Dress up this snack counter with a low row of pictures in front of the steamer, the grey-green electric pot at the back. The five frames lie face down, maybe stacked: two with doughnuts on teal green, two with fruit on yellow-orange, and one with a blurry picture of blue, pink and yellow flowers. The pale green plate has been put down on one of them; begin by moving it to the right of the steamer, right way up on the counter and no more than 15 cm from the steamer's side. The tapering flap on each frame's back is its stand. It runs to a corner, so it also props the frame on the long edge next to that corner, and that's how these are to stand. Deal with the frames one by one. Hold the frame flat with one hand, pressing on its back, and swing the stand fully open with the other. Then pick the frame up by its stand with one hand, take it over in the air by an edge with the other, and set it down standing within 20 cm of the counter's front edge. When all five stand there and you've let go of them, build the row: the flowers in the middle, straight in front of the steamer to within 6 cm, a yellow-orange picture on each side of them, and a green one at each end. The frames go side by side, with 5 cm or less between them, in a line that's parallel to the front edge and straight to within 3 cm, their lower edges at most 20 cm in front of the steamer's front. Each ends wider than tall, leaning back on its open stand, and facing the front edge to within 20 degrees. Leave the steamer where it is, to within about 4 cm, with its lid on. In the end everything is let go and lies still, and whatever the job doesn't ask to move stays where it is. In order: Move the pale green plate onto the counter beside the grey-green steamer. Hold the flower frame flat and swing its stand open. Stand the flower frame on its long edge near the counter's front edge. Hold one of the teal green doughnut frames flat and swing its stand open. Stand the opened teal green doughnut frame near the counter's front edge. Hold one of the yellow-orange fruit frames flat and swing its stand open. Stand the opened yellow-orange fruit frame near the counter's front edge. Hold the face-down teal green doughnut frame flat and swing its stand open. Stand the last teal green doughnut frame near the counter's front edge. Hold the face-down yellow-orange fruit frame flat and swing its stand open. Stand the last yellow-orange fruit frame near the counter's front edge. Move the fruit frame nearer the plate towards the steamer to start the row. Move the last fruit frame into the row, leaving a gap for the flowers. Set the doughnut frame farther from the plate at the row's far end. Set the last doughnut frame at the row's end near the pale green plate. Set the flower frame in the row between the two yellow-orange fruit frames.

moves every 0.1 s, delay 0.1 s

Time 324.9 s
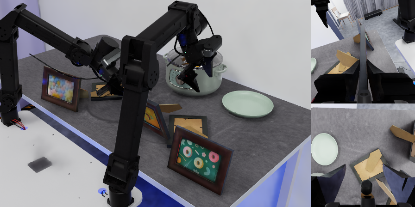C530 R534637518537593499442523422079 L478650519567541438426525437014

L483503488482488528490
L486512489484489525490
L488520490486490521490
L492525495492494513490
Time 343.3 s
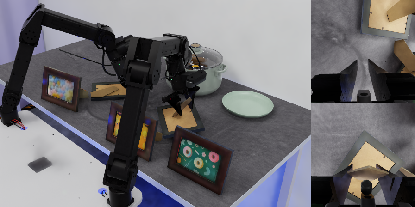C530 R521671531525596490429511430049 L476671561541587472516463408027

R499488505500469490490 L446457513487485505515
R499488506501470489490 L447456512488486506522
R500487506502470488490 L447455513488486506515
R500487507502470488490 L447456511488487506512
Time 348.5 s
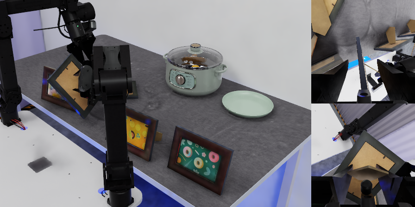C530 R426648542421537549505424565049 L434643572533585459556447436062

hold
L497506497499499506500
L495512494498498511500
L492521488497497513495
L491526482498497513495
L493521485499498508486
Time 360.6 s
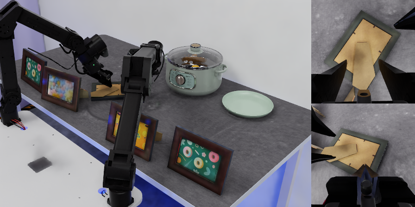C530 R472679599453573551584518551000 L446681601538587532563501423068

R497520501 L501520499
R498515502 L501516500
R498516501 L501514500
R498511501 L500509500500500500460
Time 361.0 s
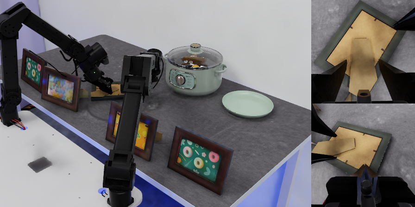C530 R471686599453572551584518552000 L446688601539587531563500422068

R498508501 L500506500500500500460
R499507500 L497506498499500501460
R499507500 L497507497499500501460
R499507500 L497507497499500501460
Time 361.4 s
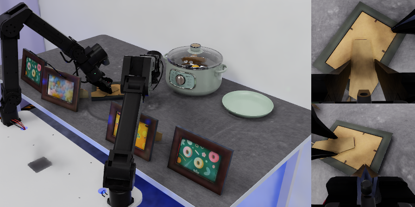C530 R471688599453572551584517552000 L447689601540586533563500422050

R499506500 L496507497498500502460
R499506499 L496507498
R499506499 L496507497
R499506499 L496507496
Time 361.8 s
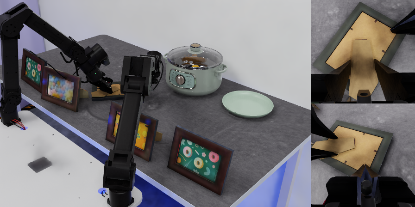C530 R471688599453572552584517552000 L448689602540585533563500422050

R499505499 L496506496
R500505498 L495506497
R500505498 L495507497
R500505498 L496506496
R500504498 L496506496
R500504498 L496506496
R500504498 L496506497
R500503498 L496506497
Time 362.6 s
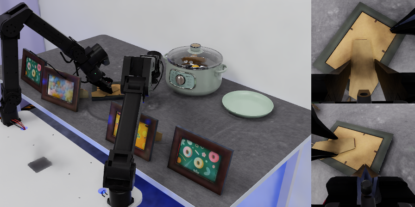C530 R471688600453571552583517552000 L448689602540585533563500422050

R500503498 L496506496
R500503498 L496506496
R500503498 L496506497
R500502498 L495506497
R500502499 L496506496
R500503499 L496506496
R500502499 L496506496
R500502499 L496506497
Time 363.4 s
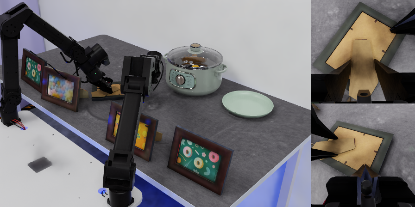C530 R471688600453571552583517553000 L448689602540585533563500422050

R500502499 L496506497
R500502499 L496506496
R500504499 L498501498495500506490
R500506499 L501496500492500509490
R500506499 L500493500489500513490
R500506499 L501490500487500515490
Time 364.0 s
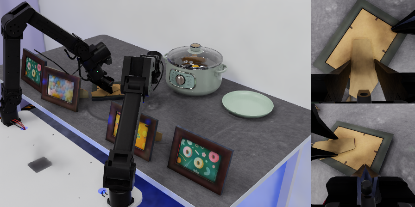C530 R471688600453571552583517553000 L448688602533591527563500423050

R500506499 L501489500487501515490
R500506499 L501490501487501515490
R500506499 L502491501489501512490
R500506499 L502493500491501510490
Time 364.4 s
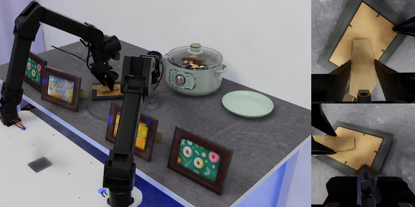C530 R471688600453571552583517553000 L448685602513599511563500423050

R500506499 L501495500495501505522
R500506499 L501497500499501501522
R500506499 L501498500500501500519
R500505499 L500498501
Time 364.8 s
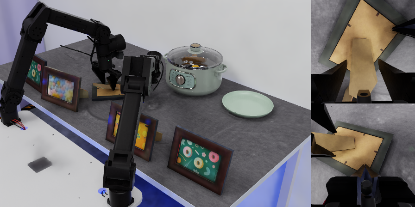C530 R471688600453571552583517553000 L448684602507600505563499422069

R500505499 L500498501
R500506499 L500497500
R500506499 L500498500
R500506499 L500498501
R500506499
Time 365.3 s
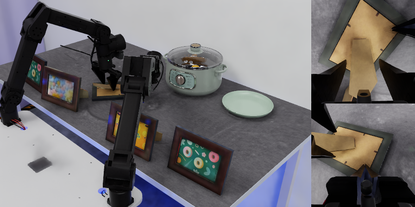C530 R471688600453571552583517553000 L448684602507600504563499422071

R500505499
R500506499
R500506499
R500506499
R500506499
R500506499
R500506499
R500506499
R500506499
R500506499
R500506499
R500506499 L499501500504499496500
R500506499 L498503499507499492500
R500506499 L499504500512499485500
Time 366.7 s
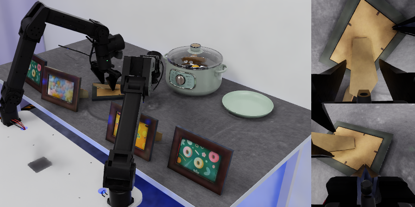C530 R471688600453571552583517553000 L447684602509599507563500422071

R500506499 L501505501516499481500
R500506499 L503503502516498481500
R500506499 L505501503515498482500
R500506499 L505500504511498486500
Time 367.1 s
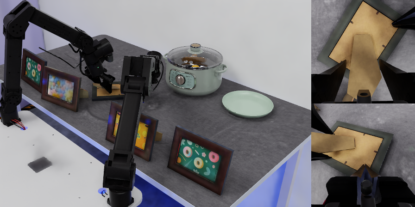C530 R471688600453571552583517553000 L445687600528593523563501422071

R500506499 L505498504508499490500
R500506499 L505498503504499494500
R500506499 L503498502502499497500
R500506499 L502499502501499498460
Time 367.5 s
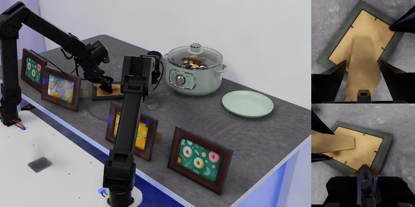C530 R471688600453571552583517553000 L446687601537588531563501423071

R500506499 L501500501501499498460
R500506499 L501501501500499499460
R501506499 L501500501500500499460
R500506499 L502497501496500504460
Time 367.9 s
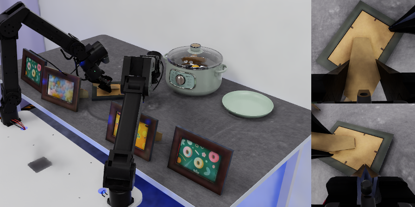C530 R471688600453571552583517553000 L446687600537587531563501423053

R501506499 L502494501492500508460
R501506499 L503491502488500513490
R501506499 L504490502485500516490
R500506499 L504489503484500517490
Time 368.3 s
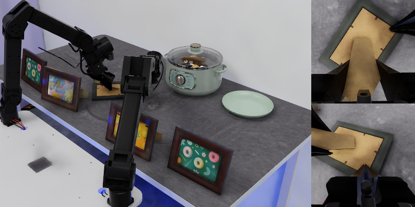C530 R471688600453571552583517553000 L447684601525594522564501423053

R500506499 L504490501483501517490
R500506499 L503493501485501515490
R500506498 L502495500487501512490
R500506498 L501498498492501506490
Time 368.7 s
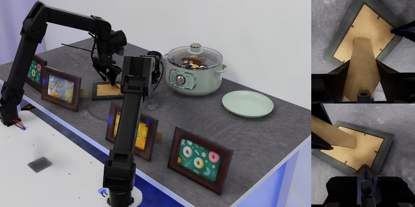C530 R471688600453571552583517553000 L449680603503600505564502423052

R501506498 L501499497495500501490
R501506498 L502498498497500498490
R501506498 L502498498497500498490
R501506498 L502498498497500498490
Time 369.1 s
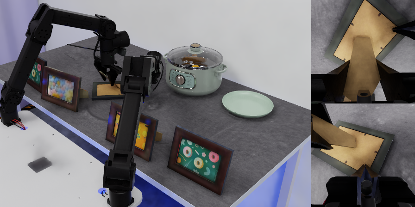C530 R471688600452571552583517553000 L448680603498600502563503423052

R501506498 L502498497497500498490
R501506498 L502499497497499498490
R501506497 L503499497497500498490
R501506497 L503499497497500498490
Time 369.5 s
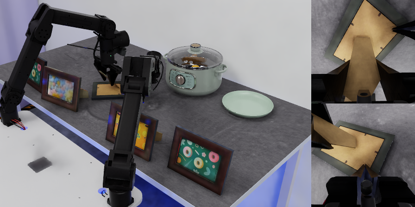C530 R471688600452570553583517553000 L448680603498600502563503422052

R501507498 L503499496
R501507497 L503500496
R501507497 L502500496
R501507497 L502500496
R506496495 L502500496
R510484492 L502500497
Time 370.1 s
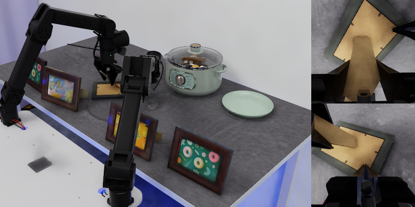C530 R471688600452570553583517553000 L448680604499600501563501422052

R504472476500495493500 L502493497
R499460464504490487500 L500486499
R489454458510485481500 L500475496499495502490
R482452459514482480500 L498468495500489505490
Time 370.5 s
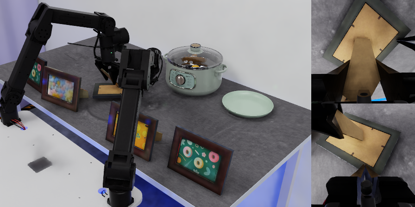C530 R471683587458579545582511556000 L451676599505600492564491424052

R477453459515480479514 L500468488495480506490
R476452462516480480509 L500475481491475507490
R477452463517480480516 L500482476488472509490
R476453462517480480509 L501483475487471508490
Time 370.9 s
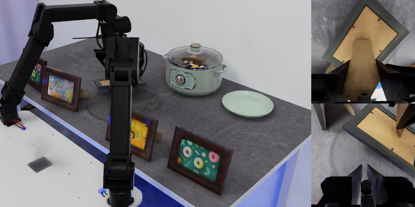C530 R462673566471587541565487575011 L456663592510597479581480444052

R476454461517481480517 L502484474487471508490
R476454460517481480512 L502485473488471508490
R476455460517482479518 L500485472488472510490
R476455460517483479512 L498484471488472510490
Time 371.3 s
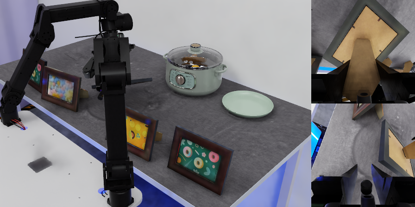C530 R454662546487589544538463585032 L461655578517590461595474482052

R477456460517485479518 L495485468487472511490
R479458460517486479513 L494486466487473512490
R480459460518488479516 L493487464486473513490
R481460461519489480510 L491488462485474514490
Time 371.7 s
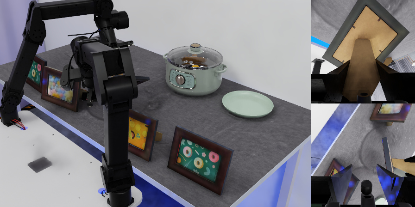C530 R446652528506583555504445583054 L461646563525581447597484520052

R482462463518491482505 L491488462486474516490
R484464465518493483500 L493488463486475517490
R487470473515495489500 L495489466488475518490
R491475480512497494500 L497490468488476519490
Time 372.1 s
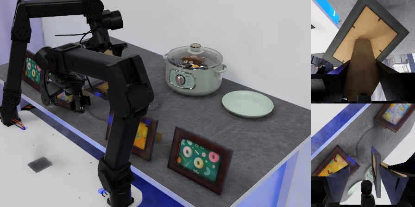C530 R440643512522569569473436572061 L458639546530571436587507549052

R494481491508500502500 L500491472490476521490
R495485499506501507500 L503492473490477522490
R494488502504501510500 L503495481494481519490
R493489502504500510500 L503497487496484516490
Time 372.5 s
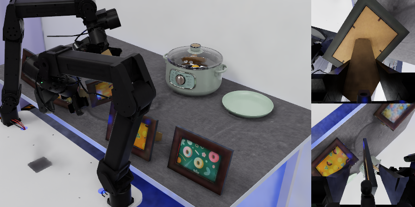C530 R440640508528562573465436568061 L458633531530565430568536564052

R493490502503500510500 L502501497501489510490
R493490503503500510500 L501505503504494505490
R494493502502500508500 L501507507505497502490
R496496501501500505500 L501507508506498501490
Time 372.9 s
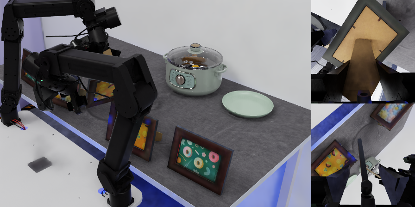C530 R439638508524562575468432567061 L459631528530564429558546567052

R498498501 L500507508506498501490
L500507508506498502490
L500507507506498502490
L500506505504498501490
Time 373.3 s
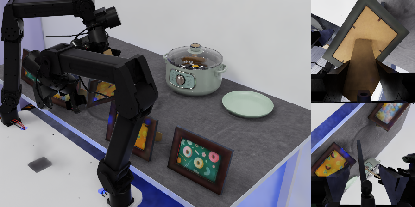C530 R438638509522562575471431566061 L459631528531566431557545569052

L500505503
L500502502
hold
hold
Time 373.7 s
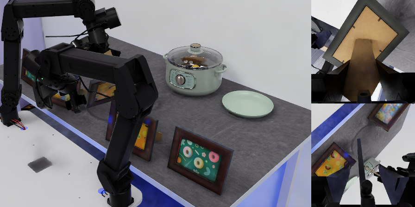C530 R438638509522562575471431566061 L459633529531568433556544570052

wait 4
R505503501499498494500
R510507502497497489500
R517511508497498489495
R521512514498499491495
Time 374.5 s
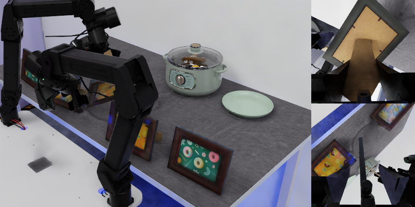C530 R440639509525562574465435567060 L459633530531568433556543571052

R517509515499499495486
R510506512499498497489
R504504507499498499460
R502503503499499499460
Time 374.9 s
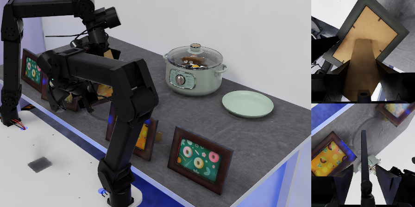C530 R446642514528562573461437568040 L459633530531568434556543571052

R501502501500499499467
R501502500500500499487
R501502500500500500487
R501501500500500500487
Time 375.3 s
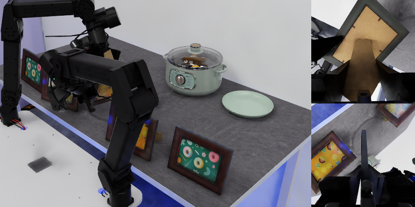C530 R447642515528562573460438568014 L459633530532568434556543571052

hold
hold
hold
L500500499500501500529
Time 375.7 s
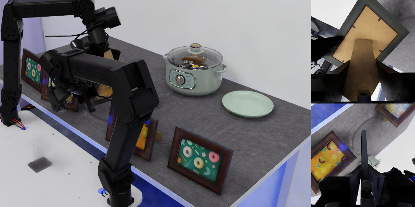C530 R447642515528562574460438567014 L459633530532568434556543571052

L500500499499501500529
L500500499500500501525
R502495502 L500505503503499502506
R502495502503501499490 L500506503503499502500
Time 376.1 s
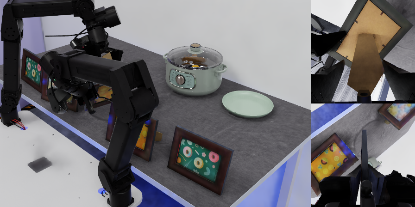C530 R446644514527564572460439569013 L459631529532566432557544569079

R502495502503501499490 L500505503
R501496502 L500504501
R492501506500501505490 L500503501
R483504510500501512490
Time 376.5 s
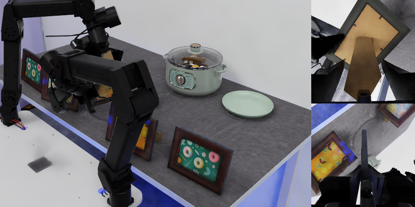C530 R447643515528562573461438568013 L459632530532568433556543571079

R468507517499500523490 L495492510
R458508522498499530490 L491482518
R450506526498499535490 L491482528508494496500
R447503528498498536490 L493488530515489493500
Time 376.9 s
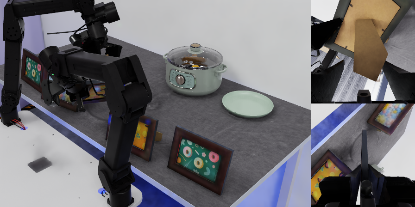C530 R437645521512568572479431569013 L458629534533569436555542573079

R446498529498497537490 L497499544517488492500
R446494529499496537490 L502508556514490493500
R452492529497495537490 L495510562506490496500
R458490529495495537490 L486503559500490496500
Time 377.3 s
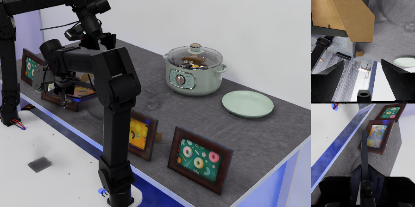C530 R420647532483569570507430571013 L456629552546576453546525585079

R474492528491496536490 L481495545496489495500
R485495525488497535490 L480491530496489495500
R503499521484499532490 L489492512497494496500
R515502516481501530490 L497495502498498497500
